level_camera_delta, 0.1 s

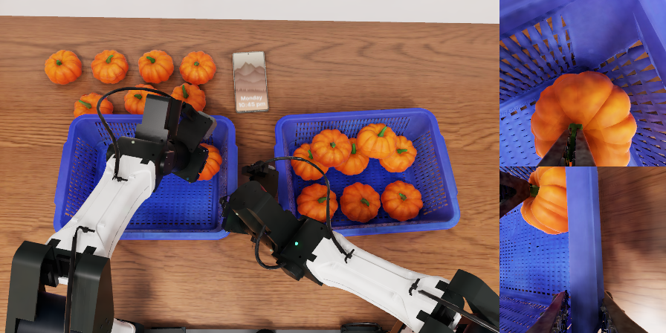R -29 801 222, -49 71 50, 82 57 0, 17. L -103 805 322, 28 89 37, 87 -7 -49, 5. Camera 896, 1 94 35, 100 -1 0

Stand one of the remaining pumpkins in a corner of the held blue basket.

R500496500500500501483 L497499502501499501495
